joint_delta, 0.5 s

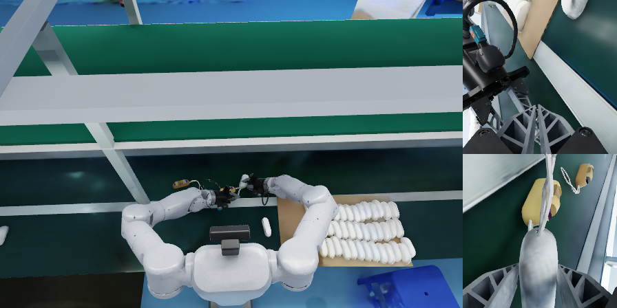R joints -17 -55 -40 -60 -9 -26 -19, 518 -94 57, 39 73 -55, 36 43 83, 30. L joints 31 -54 13 -79 17 -19 3, 433 -53 86, 25 -85 -46, -40 34 -85, 2. Camera -173 9 1390, 55 -3 -83, -4 -100 0

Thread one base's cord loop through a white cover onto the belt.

R546440473531470521601487 L452454511532493521389498
